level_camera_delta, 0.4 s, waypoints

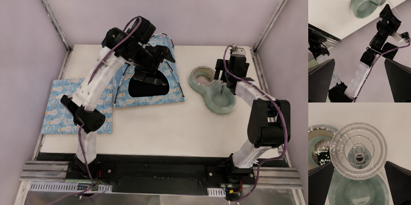R 356 817 632, 18 57 81, 98 -1 -21, 88. L 39 612 489, 49 84 22, 34 -42 84, 88. Camera 945, -1 87 50, 100 1 0

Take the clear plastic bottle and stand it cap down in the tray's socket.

R495468474505500500501 L500500500500500500501
